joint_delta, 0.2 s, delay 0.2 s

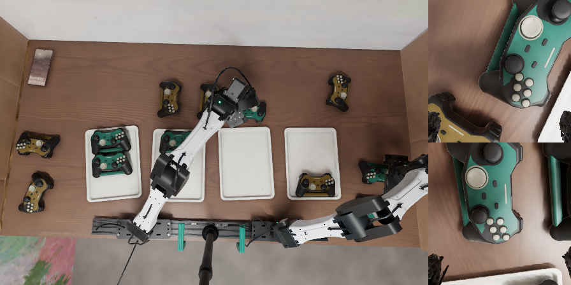R joints -58 119 103 -68 2 37, 209 -622 128, 1 -12 -99, -99 11 -2, 91. L joints -36 138 127 -56 4 32, 459 -78 113, 30 -26 -92, -90 -41 -17, 92. Camera 142 8 1147, 17 -1 -99, 2 -100 1

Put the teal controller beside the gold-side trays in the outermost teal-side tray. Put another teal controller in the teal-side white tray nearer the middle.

R479543536524467472501 L497504499533567703501
